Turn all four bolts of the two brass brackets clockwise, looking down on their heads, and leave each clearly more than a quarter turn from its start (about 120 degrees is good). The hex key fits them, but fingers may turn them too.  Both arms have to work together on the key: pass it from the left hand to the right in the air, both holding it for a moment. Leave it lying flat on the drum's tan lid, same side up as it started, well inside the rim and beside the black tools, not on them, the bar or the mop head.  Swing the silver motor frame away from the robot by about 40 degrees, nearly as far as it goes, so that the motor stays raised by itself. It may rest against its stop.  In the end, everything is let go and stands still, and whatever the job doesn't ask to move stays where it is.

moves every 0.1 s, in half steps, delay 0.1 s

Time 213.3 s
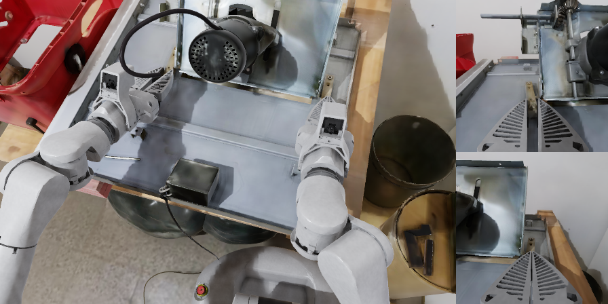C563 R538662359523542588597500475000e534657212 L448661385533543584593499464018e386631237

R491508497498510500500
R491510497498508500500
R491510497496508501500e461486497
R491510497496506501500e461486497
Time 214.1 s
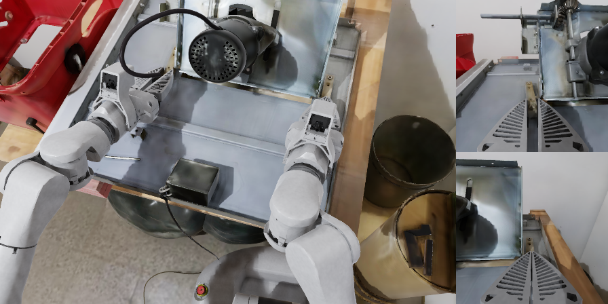C563 R537662359532542585594500465000e523654212 L448661385533543584593499464018e386631237

R498510498
R498510498
R498510498
R498510498
R498510498
R498510498498500500517
R498510498498500500517
R498510498498500500512
R498508498
R496508499
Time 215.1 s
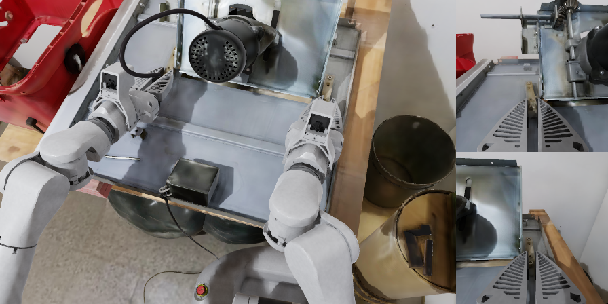C563 R537662359533542584593499464013e523653212 L448661385533543584593499464018e386631237

R496508499
R496508499
R496508499
R496506499
R498502500
R498498500
R498492500
R500484500e484492501
R502488500500488502508e508506497
R498498498500476502508
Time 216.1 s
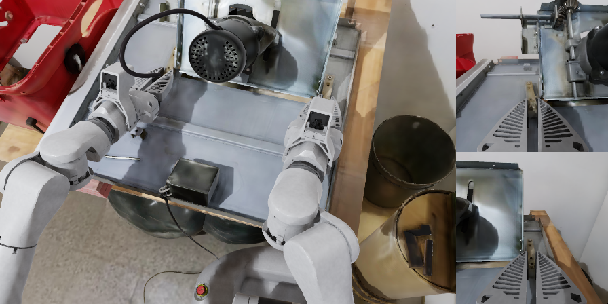C563 R536660359530543585594500466016e523653212 L448661385533543584593499464018e386631237

R507506495500472500505
R509508496498472498500
R511506496498472498500
R508500499500472498500
